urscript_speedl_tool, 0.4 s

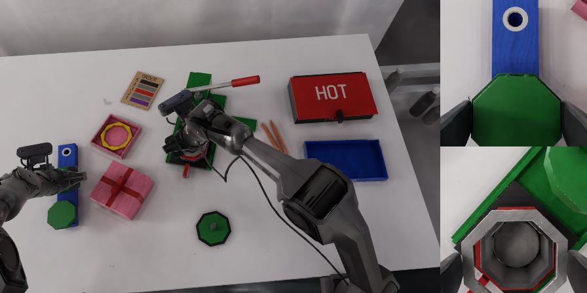R -75 781 383, -20 95 26, 84 3 55, 81. L -396 814 292, -7 91 41, 98 -1 18, 68. Camera 860, 0 91 42, 100 0 0

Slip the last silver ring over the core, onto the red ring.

speedl(in_tool([-0.011, 0.003, 0.026, -0.03, -0.05, 0.00]), a=5) # right
rq_move(83) # right
speedl(in_tool([0.000, 0.000, 0.000, 0.00, 0.00, 0.00]), a=5) # left
rq_move(118) # left
